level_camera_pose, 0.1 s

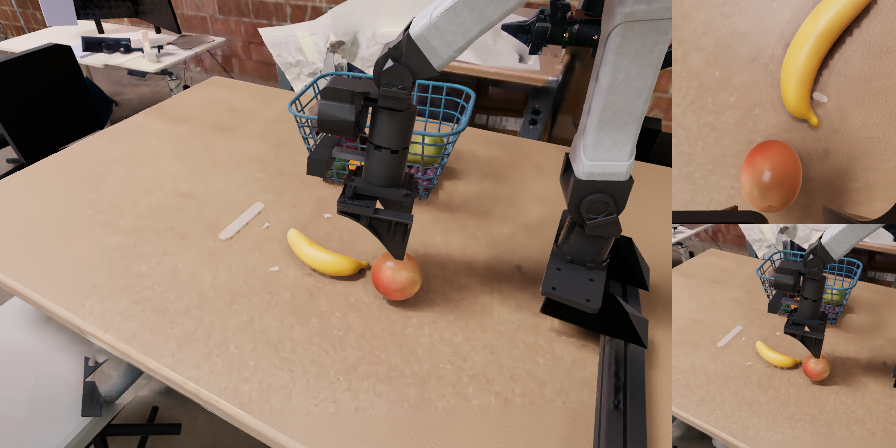R 91 416 477, -12 99 -13, 21 15 97, 74. Camera 515, -1 63 78, 100 2 0
R523604369488599487521515597074

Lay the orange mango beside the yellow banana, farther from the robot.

R526589379486598488517515597074
